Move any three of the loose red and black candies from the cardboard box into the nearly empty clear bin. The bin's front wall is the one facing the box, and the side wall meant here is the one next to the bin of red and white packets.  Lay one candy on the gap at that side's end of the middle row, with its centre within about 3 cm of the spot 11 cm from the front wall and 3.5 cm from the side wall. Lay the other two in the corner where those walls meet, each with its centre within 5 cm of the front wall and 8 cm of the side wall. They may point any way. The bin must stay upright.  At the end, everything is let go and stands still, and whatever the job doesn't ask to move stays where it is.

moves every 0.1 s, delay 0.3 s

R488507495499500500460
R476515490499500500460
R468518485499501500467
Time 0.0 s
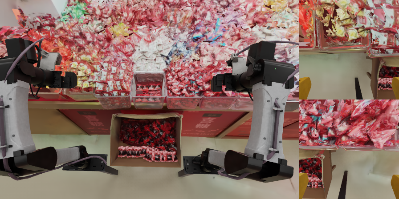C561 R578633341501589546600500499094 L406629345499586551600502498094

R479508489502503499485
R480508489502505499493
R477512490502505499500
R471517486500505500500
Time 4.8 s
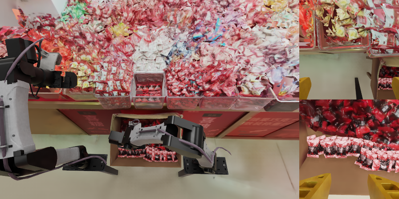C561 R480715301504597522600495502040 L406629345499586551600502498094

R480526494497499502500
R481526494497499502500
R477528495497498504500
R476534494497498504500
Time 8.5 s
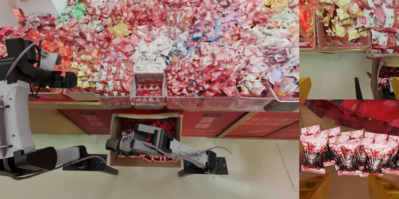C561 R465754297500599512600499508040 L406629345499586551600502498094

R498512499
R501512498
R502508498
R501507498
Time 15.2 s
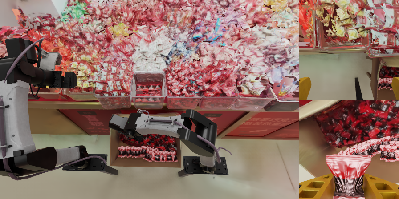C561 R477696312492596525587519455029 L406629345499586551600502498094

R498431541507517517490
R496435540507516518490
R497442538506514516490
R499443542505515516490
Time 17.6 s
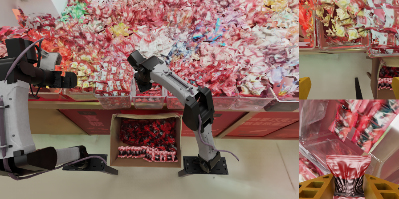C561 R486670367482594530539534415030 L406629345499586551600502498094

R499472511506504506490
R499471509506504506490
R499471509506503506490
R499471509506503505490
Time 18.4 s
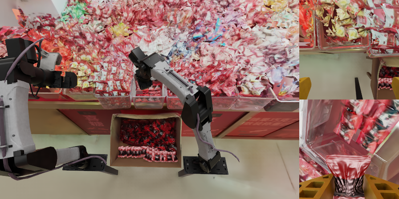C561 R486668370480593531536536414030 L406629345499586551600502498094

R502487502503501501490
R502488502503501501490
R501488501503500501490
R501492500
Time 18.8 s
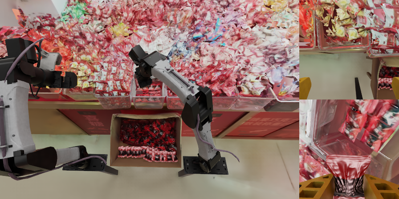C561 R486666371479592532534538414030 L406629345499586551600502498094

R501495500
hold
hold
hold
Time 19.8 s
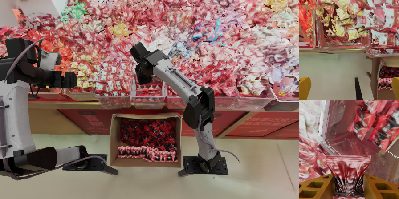C561 R486663374476590537530543415030 L406629345499586551600502498094

R493575493483502502490
R494573492484501502490
R495569491485501501490
R498558490486500500490
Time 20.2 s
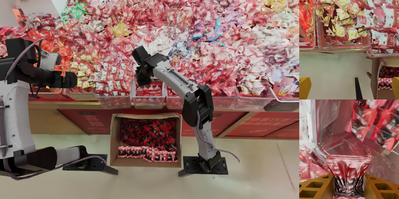C561 R483673376471590532523540411030 L406629345499586551600502498094

R499553489488500499490
R499550489490500499490
R500550489490500499490
R501551488489499498490
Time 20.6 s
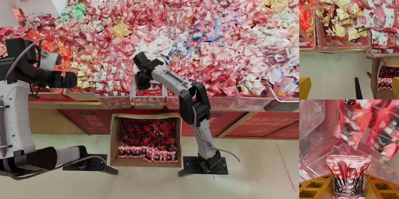C561 R482684377468591527520534408030 L406629345499586551600502498094

R502549488489499498490
R502546489490499498490
R502545488491499498490
R502544488491499498490
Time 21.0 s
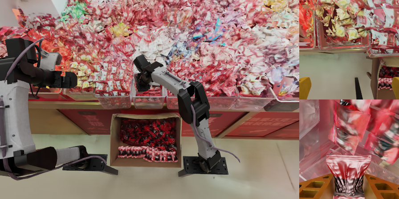C561 R481688377467591526519533408030 L406629345499586551600502498094

R502545487490499498490
R502543488490499498490
R503540488491500497490
R503537488491500497490
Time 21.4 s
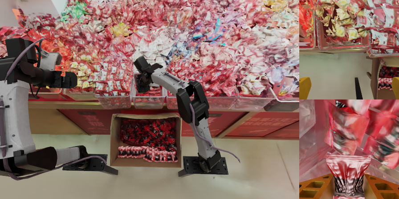C561 R481691378466591525519533408030 L406629345499586551600502498094

R503535488492500497490
R502535488492499498490
R502535488492499498490
R503530488492499497490
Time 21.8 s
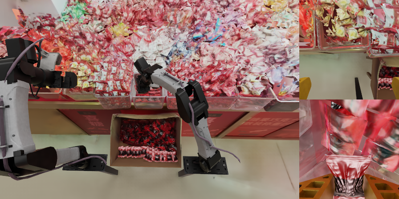C561 R481693378466591524519532407030 L406629345499586551600502498094

R501518492495499499490
R500504497
R500501498
hold
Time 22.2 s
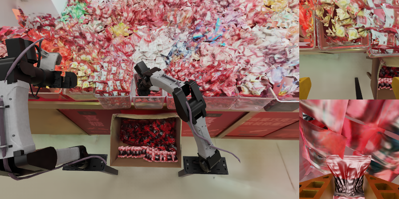C561 R482701375468593519520526405030 L406629345499586551600502498094

hold
hold
hold
hold
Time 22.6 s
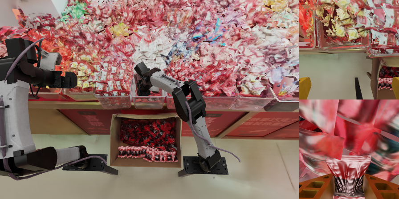C561 R482702374468593517520525405030 L406629345499586551600502498094

R500499501501500500514
R500499500500500500509
hold
R500498501
R498495503
R497492504501500500500
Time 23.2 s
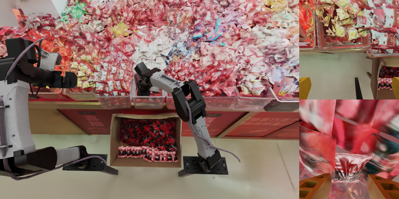C561 R482702374468593517520524405039 L406629345499586551600502498094

R496487505
R495480507503500500500
R495471507504500500500
R497464505505500500500
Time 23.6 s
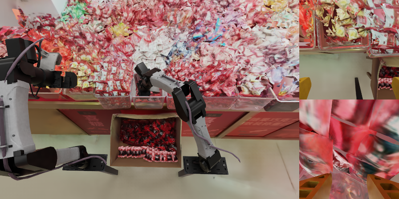C561 R482702374468593516520523405038 L406629345499586551600502498094

R500445502508497498500
R503426499512494496500
R504408500518489495500
R498419504519490498500
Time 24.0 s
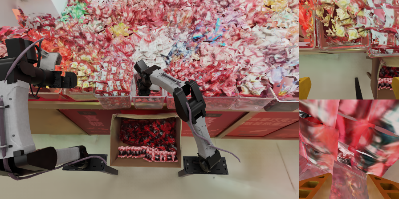C561 R483698373470594514521521404038 L406629345499586551600502498094

R499419501520486497500
R505431483518483493500
R509433469518480490500
R507445461517481492500
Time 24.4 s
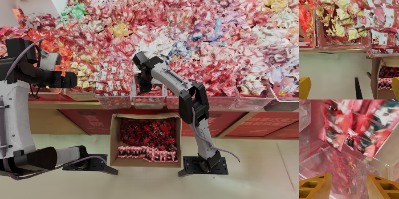C561 R485680372475595519528526408038 L406629345499586551600502498094

R509465456514484493500
R511485457510487493500
R509492471507491495500
R507493471507492496500
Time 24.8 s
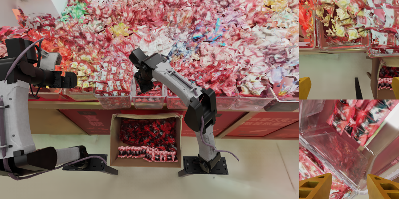C561 R487665362479594526546533418038 L406629345499586551600502498094

R507491468508492497500
R508492459508490496500
R505488470508492498500
R507493473507492498500
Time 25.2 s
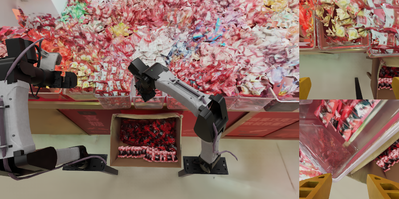C561 R489667350482595527555533423038 L406629345499586551600502498094

R508500471507492497500
R510505463506490496500
R506499473506492497500
R507503477506491497500
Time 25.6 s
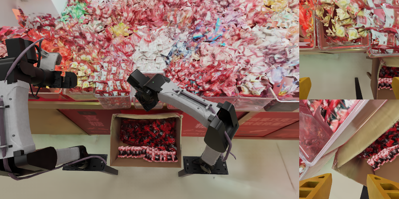C561 R491668338482594528563533429038 L406629345499586551600502498094

R508509477506490497500
R511516470505488496500
R508508478505491497500
R507510482505491497500
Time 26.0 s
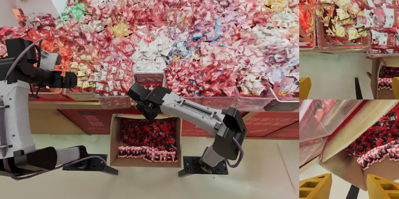C561 R493673328484595527570531435038 L406629345499586551600502498094

R507516483505490497500
R510524478504488495500
R508515484503490496500
R507515486503490497500
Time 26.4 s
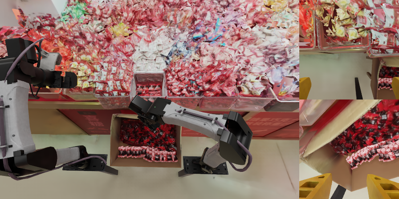C561 R495681320485595526577528442038 L406629345499586551600502498094

R505519486503489498500
R508527481503487496500
R507518486503490496500
R506519486502490496500
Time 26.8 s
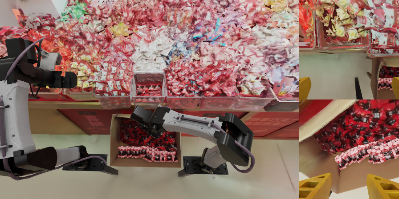C561 R498690314488596524583523449038 L406629345499586551600502498094

R505524486501489496500
R508533481500487494500
R508527485500489494500
R507527484499488494500
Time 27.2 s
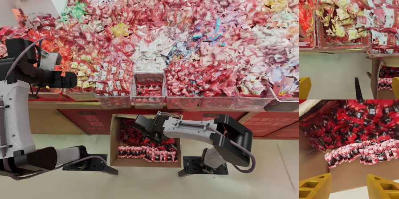C561 R500699308488597523588521457038 L406629345499586551600502498094

R505529482498487495500
R507536478497486494500
R507527482497488495500
R506526482497488495500
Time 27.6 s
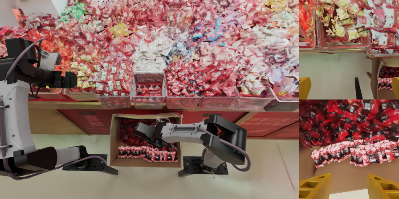C561 R502709303491598520592516465038 L406629345499586551600502498094

R504529481496487495500
R506535478495486494500
R507527481496488494500
R505522484496489496500
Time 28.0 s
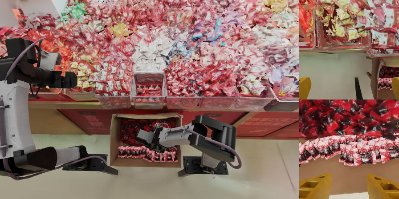C561 R504719298494599516596510474038 L406629345499586551600502498094

R502519486497490498500
R503519487497490497500
R504516487497491496500
R502512489497492498500
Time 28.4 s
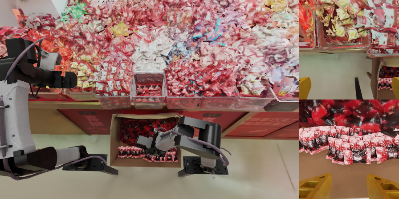C561 R505729293498599510598504483038 L406629345499586551600502498094

R500510491498493499500
R500508492498494499500
R501508492499494498500
R500508493499494499500
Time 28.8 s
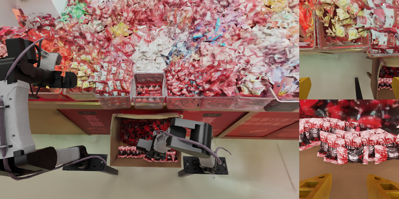C561 R506734290500600507599501489038 L406629345499586551600502498094

R500508493499494499500
R500506494499495499500
R500503495499495499500
R498501496500496500500
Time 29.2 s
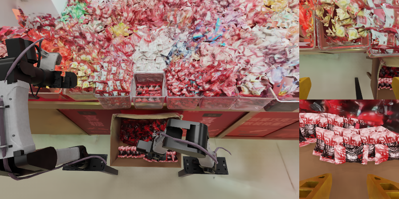C561 R507737289501600505600499492038 L406629345499586551600502498094

R497500497500496501500
R497500497500497501500
R498500497500497500500
R499500498
